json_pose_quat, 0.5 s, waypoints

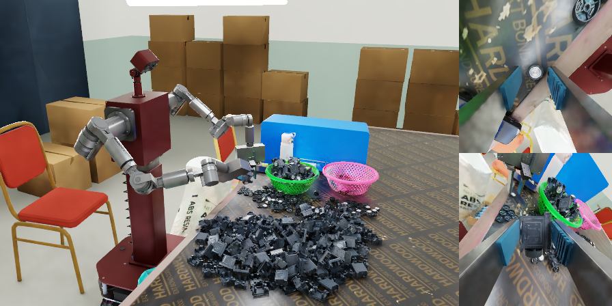R 526 -12 140, 24 84 -49, 87 4 49, 40. L 481 228 32, 5 -2 -100, -83 -55 -3, 34. Camera 1034 -1616 863, -32 88 -34, 94 34 0
{"right": {"position": [0.526, -0.012, 0.140], "rotation": [0.170, -0.505, -0.699, -0.477], "gripper": 0.040}, "left": {"position": [0.481, 0.228, 0.032], "rotation": [0.003, -0.881, 0.473, -0.025], "gripper": 0.034}}

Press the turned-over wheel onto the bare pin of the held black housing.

{"right": {"rotation": [0.170, -0.505, -0.700, -0.476], "gripper": 0.000}, "left": {"position": [0.480, 0.227, 0.016], "rotation": [0.003, -0.881, 0.473, -0.023]}}
